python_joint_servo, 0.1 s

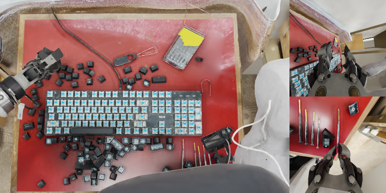R joints 24 -96 -83 -134 91 20 -40, 197 -224 19, 24 -12 -96, 30 -93 19, 5. L joints 54 -33 -36 -85 -35 -23 -20, 503 201 178, 62 -76 -20, -17 -38 91, 35. Camera 190 18 1005, 22 -2 -97, -11 -99 0
right.servo_j([0.415, -1.673, -1.447, -2.332, 1.581, 0.349, -0.704])
right.gripper.move(0.005)
left.servo_j([0.951, -0.573, -0.631, -1.483, -0.603, -0.395, -0.344])
left.gripper.move(0.035)

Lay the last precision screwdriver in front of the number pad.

right.servo_j([0.405, -1.674, -1.450, -2.319, 1.583, 0.351, -0.704])
right.gripper.move(0.000)
left.gripper.move(0.036)
